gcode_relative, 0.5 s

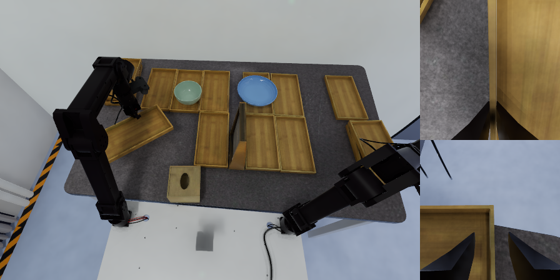R 171 -715 110, 4 -66 -75, -100 -7 1, 31. L 374 301 135, -2 0 -100, -81 -59 2, 5. Camera -135 -31 834, 50 3 -86, 4 -100 -1

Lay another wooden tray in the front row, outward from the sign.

T1 G91 G1 X0.0 Y0.0 Z0.0 A0.0 B0.0 C0.0 S32.5
T2 G91 G1 X16.1 Y-27.1 Z13.4 A-0.1 B0.0 C26.3 S0.0
